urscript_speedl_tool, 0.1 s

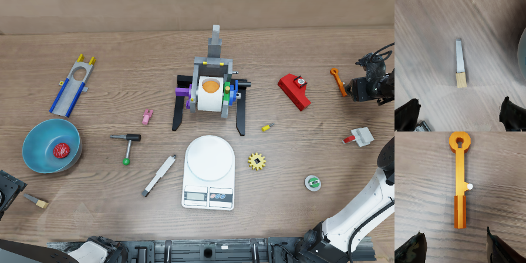R 491 724 415, -9 88 47, 98 0 18, 43. L -481 659 69, -23 97 12, 48 0 88, 63. Camera 792, -1 94 35, 100 1 0

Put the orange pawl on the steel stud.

speedl(in_tool([0.001, -0.005, -0.002, 0.00, 0.00, 0.00]), a=5) # right
rq_move(133) # right
speedl(in_tool([0.000, 0.000, 0.000, 0.00, 0.00, 0.00]), a=5) # left
rq_move(77) # left
